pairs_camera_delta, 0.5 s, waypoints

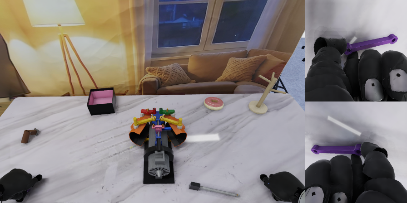R 433 322 650, 3 69 72, -12 72 -69, 12, tips -50 -118 188, -39 -137 194, -50 -116 104, -25 -109 113, -14 -106 108. L -464 327 668, 4 69 72, 14 -72 68, 13, tips -15 125 205, -5 134 201, -23 116 122, -2 109 119, 11 106 111. Camera 703, -2 -71 -70

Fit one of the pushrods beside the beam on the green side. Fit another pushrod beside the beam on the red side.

R: position x=-2 y=-13 z=-15 rotation rx=-0.5 ry=+0.1 rz=+0.0 grip=-12 index index_x=+0 index_y=+0 index_z=+0 ring ring_x=+0 ring_y=+0 ring_z=+0 | L: position x=+9 y=-28 z=-26 rotation rx=-0.2 ry=+0.5 rz=+0.8 grip=-13
